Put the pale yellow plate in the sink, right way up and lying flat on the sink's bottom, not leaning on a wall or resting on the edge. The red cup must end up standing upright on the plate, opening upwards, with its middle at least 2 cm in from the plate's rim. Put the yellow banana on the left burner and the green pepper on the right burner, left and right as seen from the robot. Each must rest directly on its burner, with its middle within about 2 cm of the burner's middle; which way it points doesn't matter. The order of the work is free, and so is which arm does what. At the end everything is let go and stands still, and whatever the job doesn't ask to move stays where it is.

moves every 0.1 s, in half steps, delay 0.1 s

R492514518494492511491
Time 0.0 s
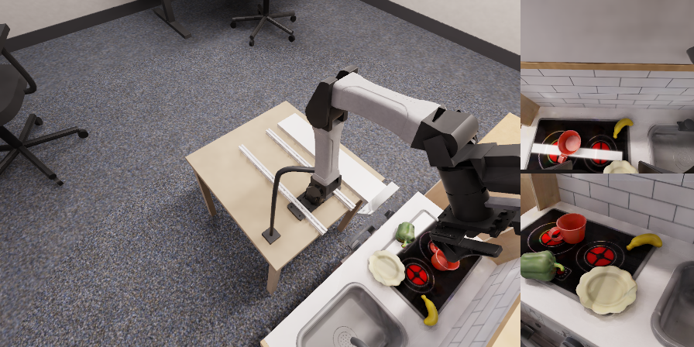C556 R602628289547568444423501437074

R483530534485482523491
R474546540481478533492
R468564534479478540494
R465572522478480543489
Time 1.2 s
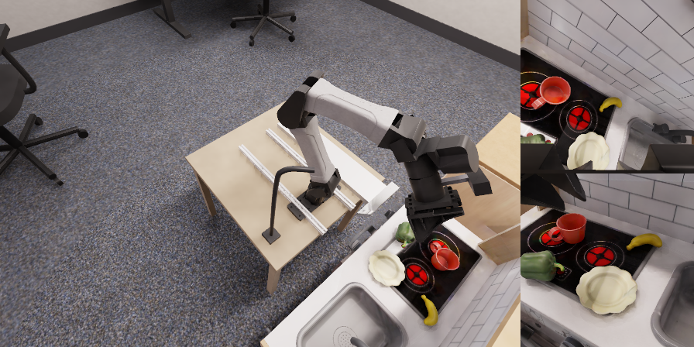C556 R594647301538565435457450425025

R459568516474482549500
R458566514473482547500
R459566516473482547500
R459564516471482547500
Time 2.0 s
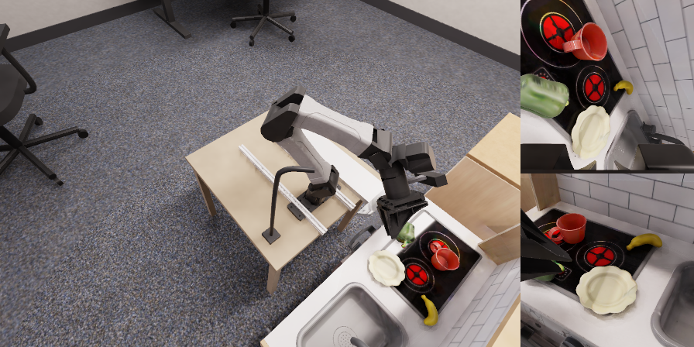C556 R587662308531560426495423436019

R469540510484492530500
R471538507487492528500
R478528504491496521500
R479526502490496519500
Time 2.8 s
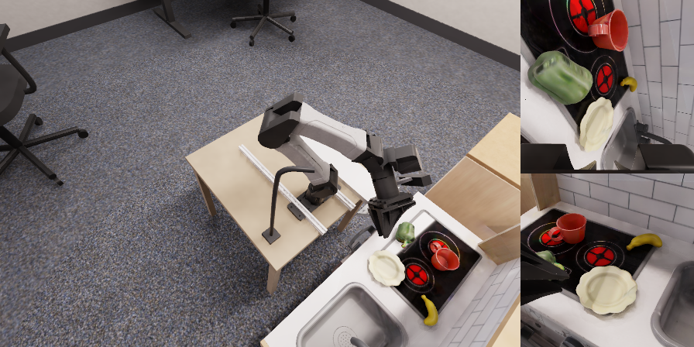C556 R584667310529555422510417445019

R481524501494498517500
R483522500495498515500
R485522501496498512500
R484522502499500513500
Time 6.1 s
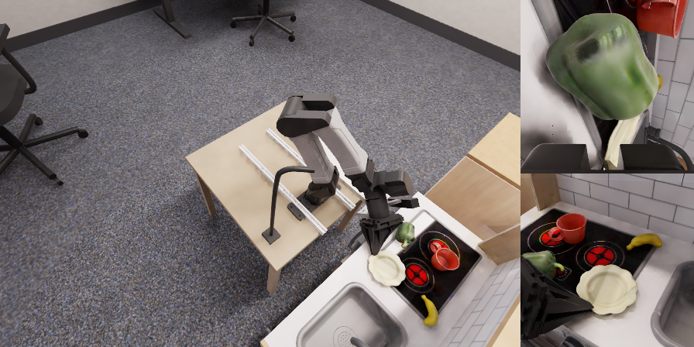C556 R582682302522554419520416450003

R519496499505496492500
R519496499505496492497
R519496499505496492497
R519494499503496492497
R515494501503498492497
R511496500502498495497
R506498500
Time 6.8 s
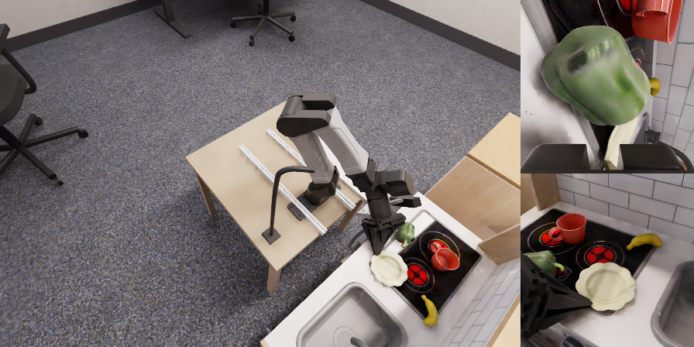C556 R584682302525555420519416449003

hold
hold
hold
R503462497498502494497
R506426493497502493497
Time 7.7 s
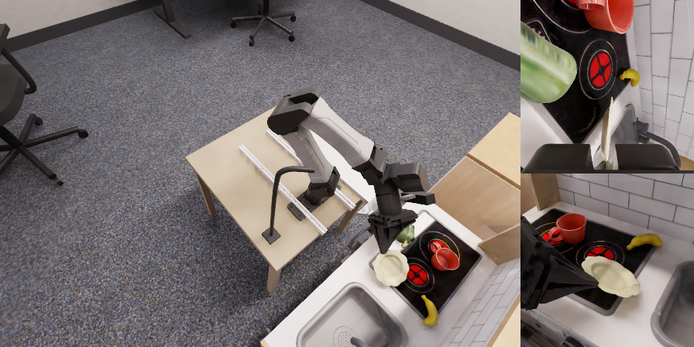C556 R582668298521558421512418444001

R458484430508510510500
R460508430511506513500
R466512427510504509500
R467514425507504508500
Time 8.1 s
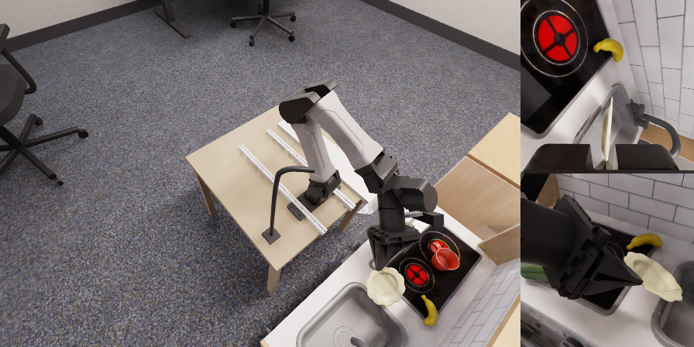C556 R573665286511563423505422437001

R481508450503500507500
R479512450503502507500
R473518442505506507500
R460524430505510507500
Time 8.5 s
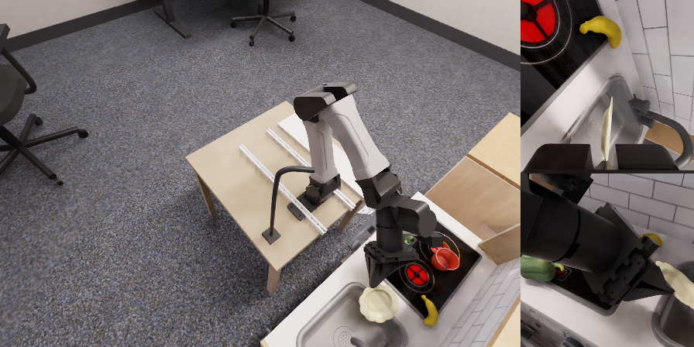C556 R569669277508566426503425434000

R473516451503506507500
R473518452503506507500
R472520442503508507500
R458528430505512507500
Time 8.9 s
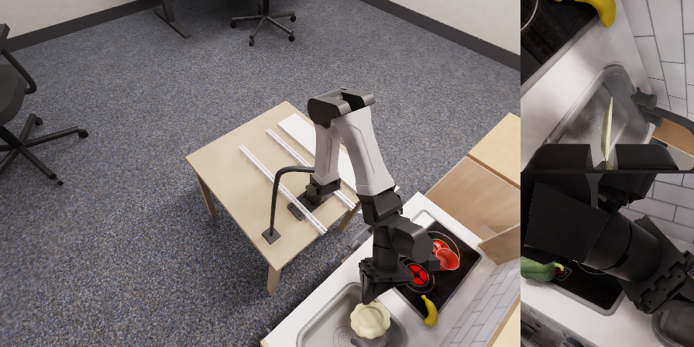C556 R564674268504570428499428430000

R462538440505510509500
R467544448505508507500
R480546469507504508500
R485544484509502507500
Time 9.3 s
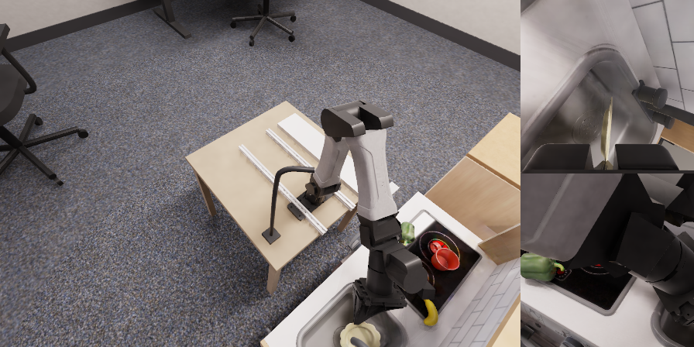C556 R559681259499573431495432427000

R492532497517500506500
R494524502527500505500
R495528508534500504499
R497534510533500502499
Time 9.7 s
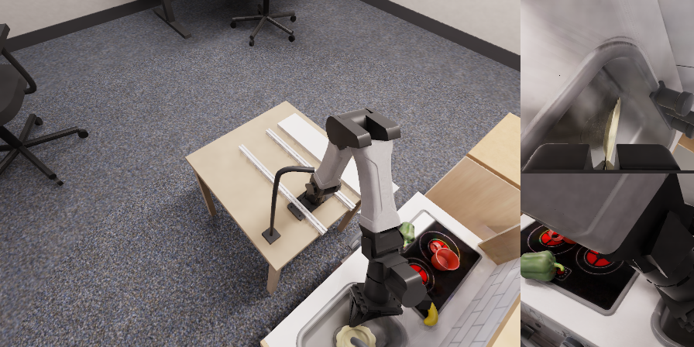C556 R558686259498580441495441420001

R497534510529500502499
R497532510524500501514
R497530510524500501510
R495528508518500502508
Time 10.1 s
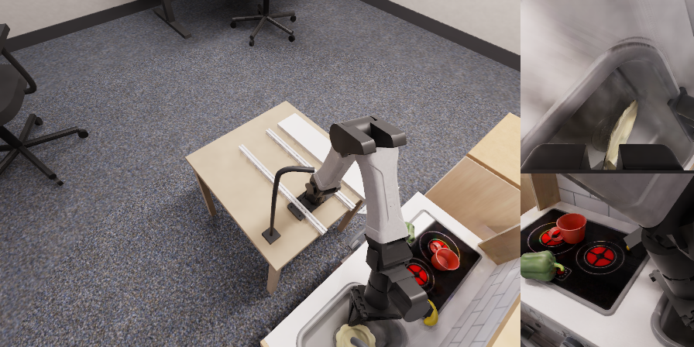C556 R558689261499589454496454411010

R498518505510500503504
R500508506504500505509
R501506508502498506500
R500506506500498506500
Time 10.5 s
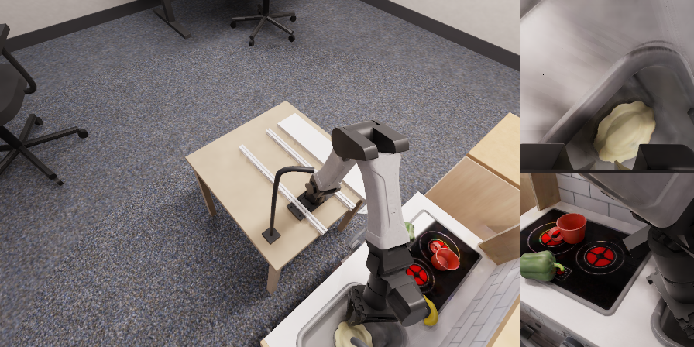C556 R559692262501591460496460409018

R498504505500500506500
R495504504501500508500
R493504505501500508500
R495504504500500506500
R495504504500500506500
R493504505500500506500
R493504505500500506500
R495506504502500506500
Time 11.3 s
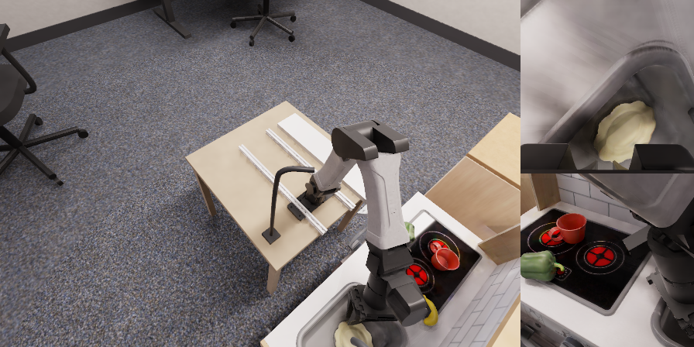C556 R559692262500591460496460409017

R498506505
R498506505
R500506504
R500506504
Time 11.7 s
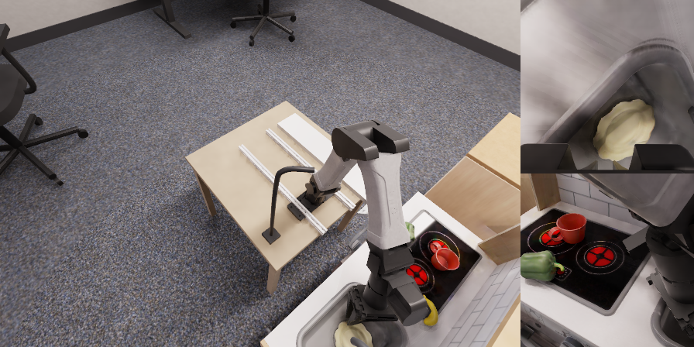C556 R558692262498591459497459409017

R500506504
R500504504
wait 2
R502464495497500499500
R504426488493500498500
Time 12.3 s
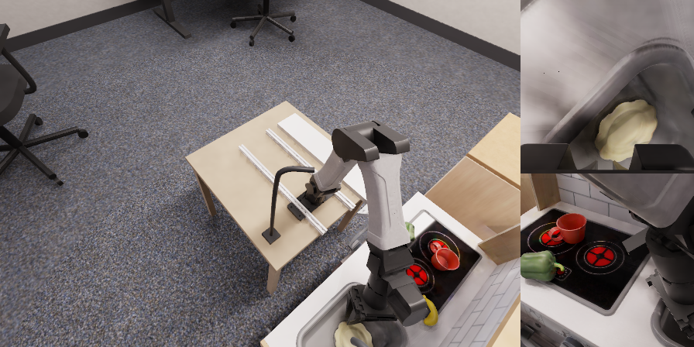C556 R558693263498592461497461408017

R527396487489488498500
R553368477481476495500
R571374490481464495506
R578396502485458495506
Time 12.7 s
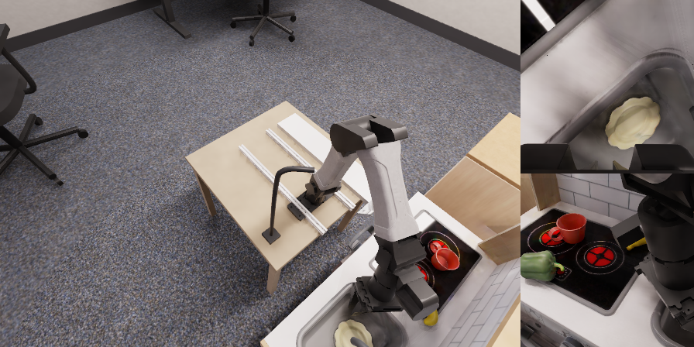C556 R561684267498594466504466406018

R558428501489468494500
R560438507492466495500
R566434511492462495500
R560436507489468494500
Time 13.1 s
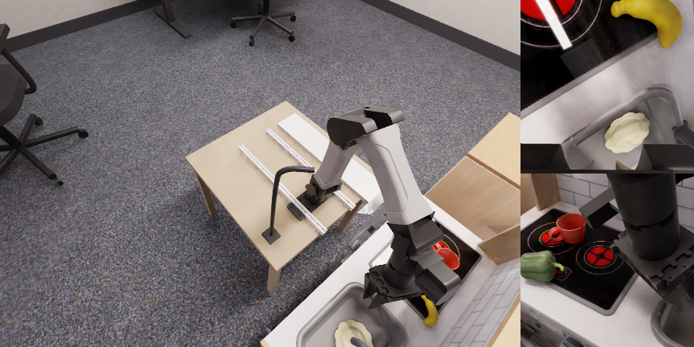C556 R569678272502595468522469407023

R569432506488466490506
R571432513490462491506
R561440509490468491500
R568438510489466489500
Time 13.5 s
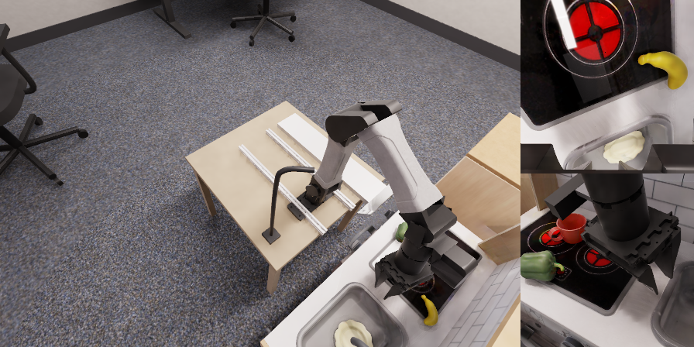C556 R578674277506596471539471412030

R571438518493464492500
R563442514492468490500
R570442514494466490506
R574444521496464491506
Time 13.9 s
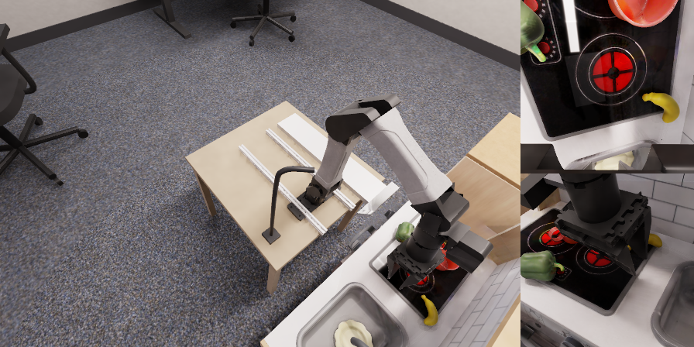C556 R587672282509597476553474419031

R565448514494470490500
R570460516496466491500
R574468525500462496500
R565470518500468494500
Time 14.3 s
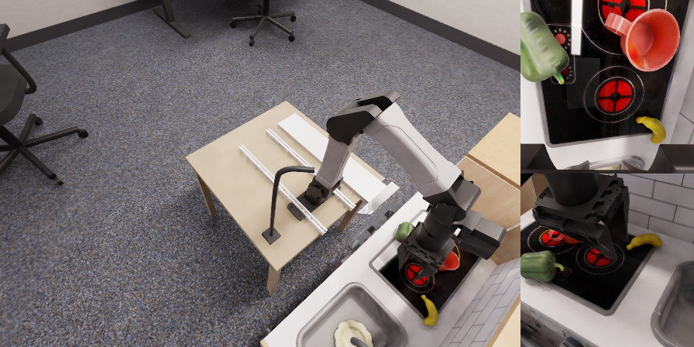C556 R595668287512597479566476429036

R572472520502468493500
R571474524502466495500
R567474519500470494500
R565476518501470491500
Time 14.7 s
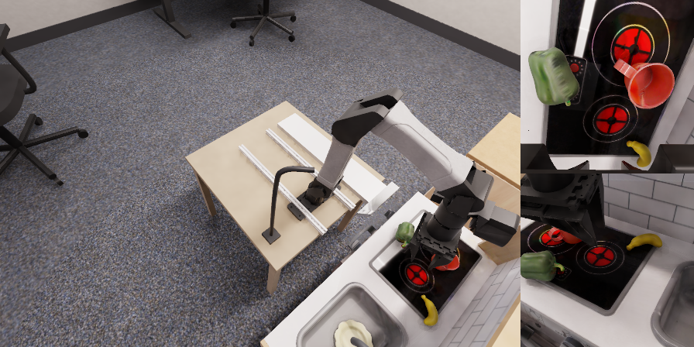C556 R604667293514598484578480441036

R556478517502474493500
R558478516502474493500
R553478514502476493500
R543480507501482491500
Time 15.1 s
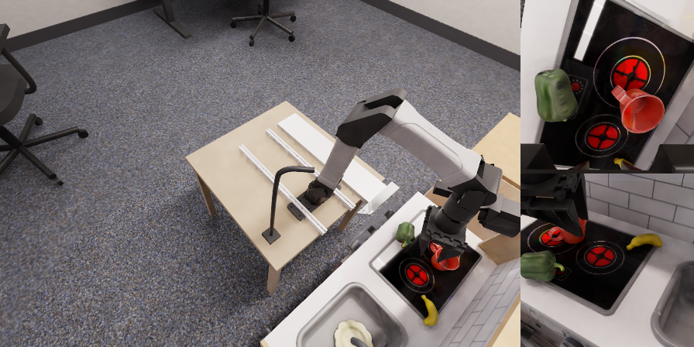C556 R611667297514598488585482451036

R536484504499486492500
R533490502499488492500
R531492503502488493500
R530494501502488493500
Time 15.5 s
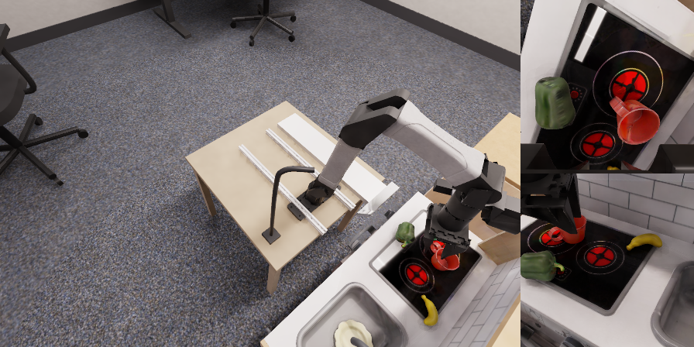C556 R613668298514598490589483457036

R532494501501488491500
R533494502501488491500
R530490501499490492500
R529488497498492490500
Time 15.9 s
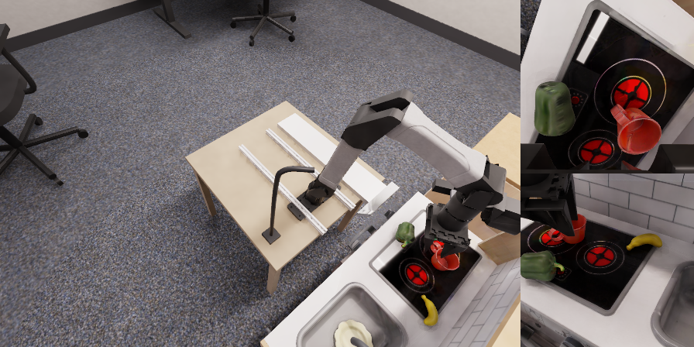C556 R614669299513599492591485460036

R526486494498496490500
R523484493498496490500
R521484494498496490500
R523484493498496490500
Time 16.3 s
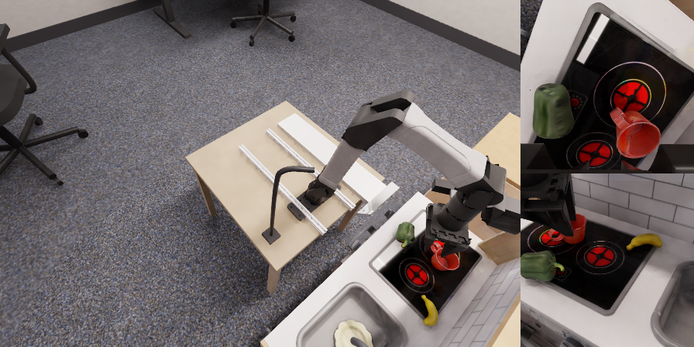C556 R615670300513599493591485462036

R519484495498498490500
R515488494500500494500
R506494498
R502496499
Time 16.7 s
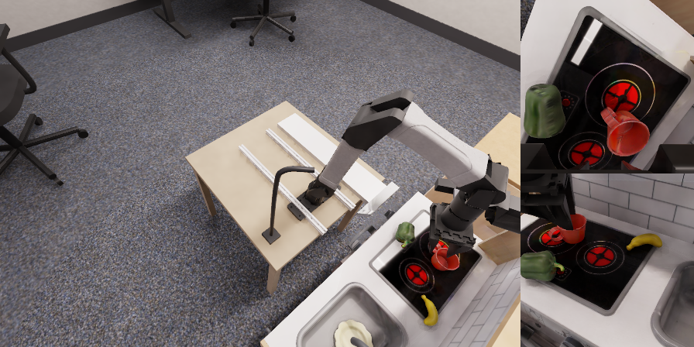C556 R618668299517598492591481463036

hold
hold
R498520501
R499536503501500504500
R495548504502500506500
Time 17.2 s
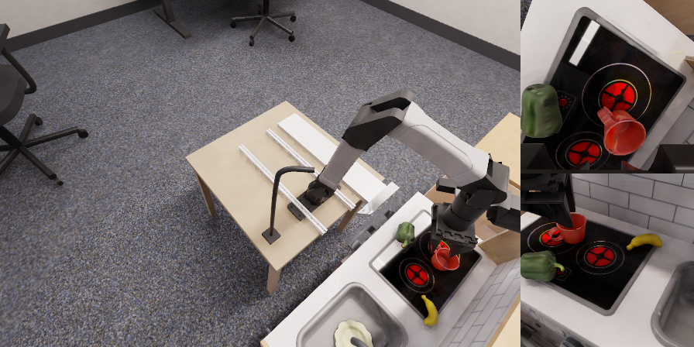C556 R619668298519598492591479463036

R485556512506500510500
R485554512506500510500
R489546511503500507500
R490542512503500507500
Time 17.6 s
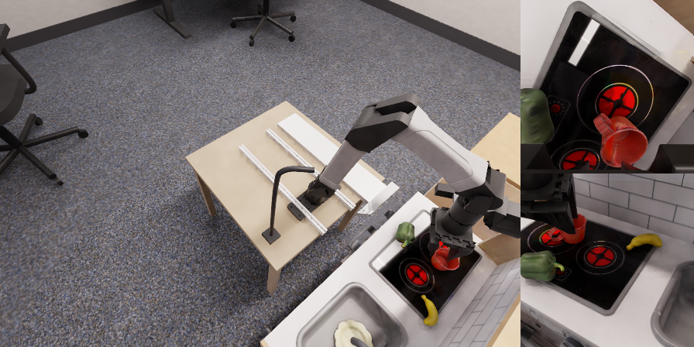C556 R620673298519598492591480463036

R488540513503500507500
R487536511503500507500
R488530507502500506500
R492524501501502502500
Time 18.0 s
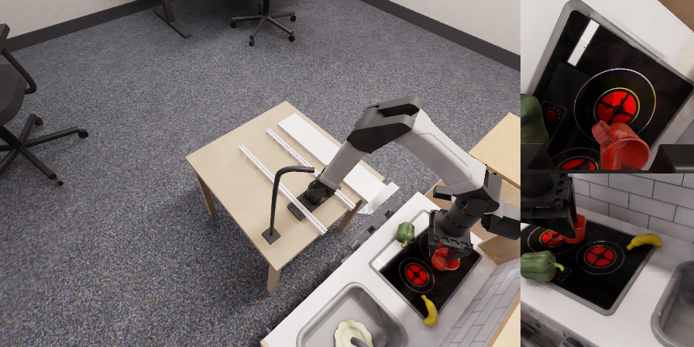C556 R621675298519598492591480464036

R491522504
R485522506
R482524509503502507500
R482522509503502507500
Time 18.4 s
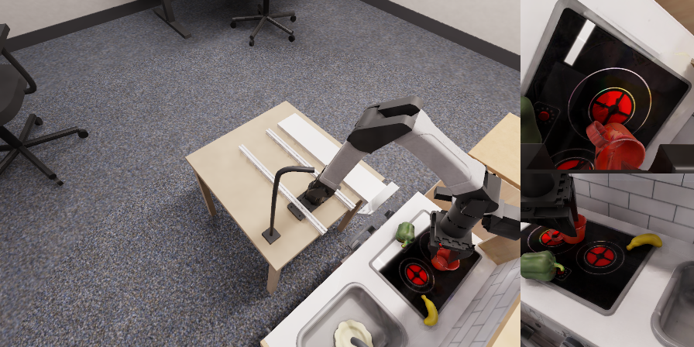C556 R622676297521597491591477464036

R482522509503502507500
R482522509503502507500
R485518506
R493510503
R496504501
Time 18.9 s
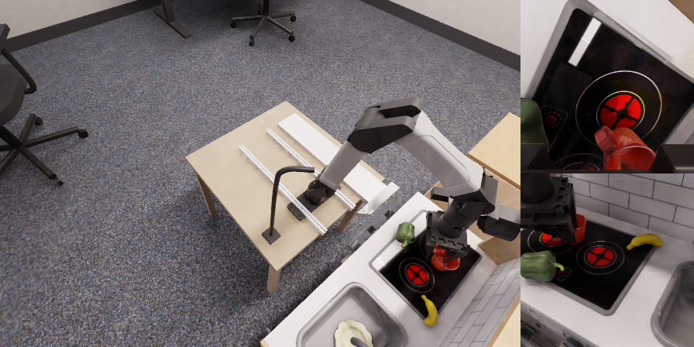C556 R620678298518598493591480464036

hold
hold
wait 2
R500500500500500500464
R500500500500500500464
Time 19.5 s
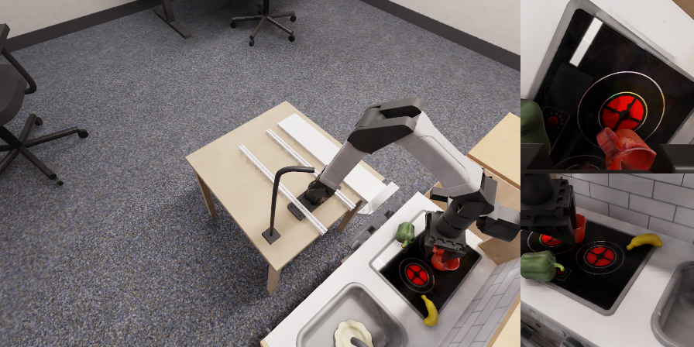C556 R620678299518598493591481463028

R500500500500500500479
hold
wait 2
R504460499499500496497
R509422495495500493497
